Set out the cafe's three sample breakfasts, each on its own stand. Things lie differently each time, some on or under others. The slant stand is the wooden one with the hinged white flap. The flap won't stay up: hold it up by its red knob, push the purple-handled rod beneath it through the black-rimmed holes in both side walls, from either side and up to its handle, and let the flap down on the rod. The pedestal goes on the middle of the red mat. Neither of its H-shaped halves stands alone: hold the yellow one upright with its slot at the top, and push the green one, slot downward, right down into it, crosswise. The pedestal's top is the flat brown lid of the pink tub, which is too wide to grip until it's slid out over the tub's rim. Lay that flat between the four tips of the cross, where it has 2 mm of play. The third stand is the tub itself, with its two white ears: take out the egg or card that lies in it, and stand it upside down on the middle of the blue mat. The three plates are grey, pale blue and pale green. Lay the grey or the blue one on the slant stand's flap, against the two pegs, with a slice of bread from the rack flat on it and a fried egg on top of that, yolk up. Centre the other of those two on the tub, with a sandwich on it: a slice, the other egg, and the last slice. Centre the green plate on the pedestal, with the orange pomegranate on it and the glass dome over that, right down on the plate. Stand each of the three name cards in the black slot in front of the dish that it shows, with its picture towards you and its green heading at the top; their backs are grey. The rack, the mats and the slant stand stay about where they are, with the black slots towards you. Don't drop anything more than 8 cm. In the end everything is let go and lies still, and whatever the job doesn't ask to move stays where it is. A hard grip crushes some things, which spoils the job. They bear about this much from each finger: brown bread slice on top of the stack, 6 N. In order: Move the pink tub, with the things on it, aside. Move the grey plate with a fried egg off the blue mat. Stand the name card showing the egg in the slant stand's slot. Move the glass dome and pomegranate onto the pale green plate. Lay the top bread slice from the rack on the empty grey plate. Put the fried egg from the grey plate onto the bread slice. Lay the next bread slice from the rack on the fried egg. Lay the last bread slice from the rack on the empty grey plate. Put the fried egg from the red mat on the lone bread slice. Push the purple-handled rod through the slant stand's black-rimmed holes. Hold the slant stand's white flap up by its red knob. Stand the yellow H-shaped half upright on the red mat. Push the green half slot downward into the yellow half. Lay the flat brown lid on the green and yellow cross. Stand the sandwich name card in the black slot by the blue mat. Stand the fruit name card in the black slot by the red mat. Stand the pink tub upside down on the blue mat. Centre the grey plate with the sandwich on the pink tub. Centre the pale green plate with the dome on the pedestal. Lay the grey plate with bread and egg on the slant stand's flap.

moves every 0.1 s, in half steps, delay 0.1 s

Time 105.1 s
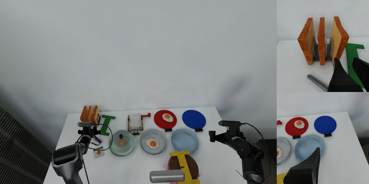C546 R604676346506570572600499493097 L418719387499542591600503500031

L499480512510500500500
L499480512510502500500
L497480510510500500500
L498482509507500501500
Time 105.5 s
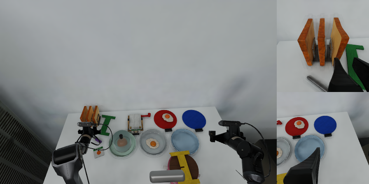C546 R604676346506570572600499493098 L418719388499540592600503500031

L499488504
L499494502
L499496502
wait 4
L500508520504500501500
L499516540509500502500
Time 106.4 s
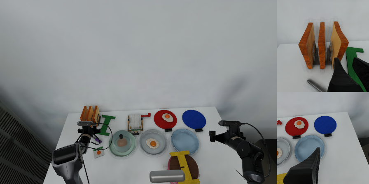C546 R604676346506570572600499493098 L418717389499538593600503500031

L502520550510500503500
L503524548508502503500
L506520541
L505516532501502498500
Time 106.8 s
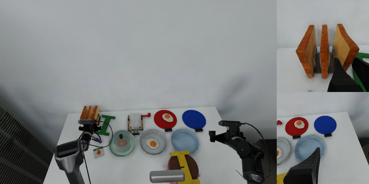C546 R604676346506570572600499493098 L417720396498533594600503501031

L506510518
L507508508
L508510503
L507510501
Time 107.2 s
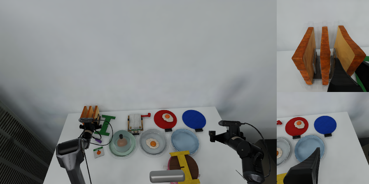C546 R604676346506570572600499493098 L417720399498531595600504501031

L507512501
L506510499
L504506498497500500495
L501504498499500502495
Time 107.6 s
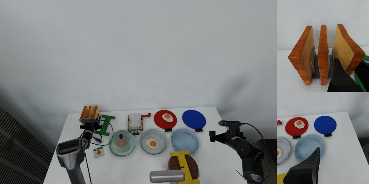C546 R604676346506570572600499493098 L417721399499532595600503500030

L500502500499500502495
L498502499499500502495
L498502499499500502495
hold
